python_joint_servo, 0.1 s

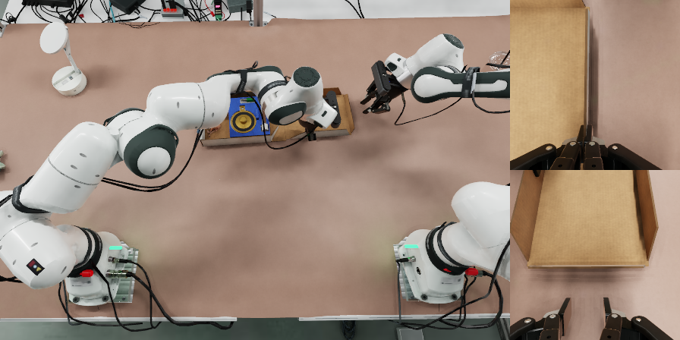R joints -60 56 62 -125 -39 144 -69, 531 -398 34, -6 45 -89, 100 8 -3, 40. L joints -43 69 -30 -56 29 129 17, 420 -179 32, 1 -17 -98, -100 -8 0, 4. Camera -91 14 1037, 34 1 -94, 0 -100 -1
right.servo_j([-1.050, 0.980, 1.079, -2.175, -0.682, 2.507, -1.209])
right.gripper.move(0.040)
left.servo_j([-0.754, 1.201, -0.516, -0.971, 0.511, 2.254, 0.294])
left.gripper.move(0.004)

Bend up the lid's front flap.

right.servo_j([-1.115, 1.081, 1.101, -2.177, -0.643, 2.524, -1.299])
left.servo_j([-0.666, 1.116, -0.544, -1.172, 0.509, 2.426, 0.281])
left.gripper.move(0.000)
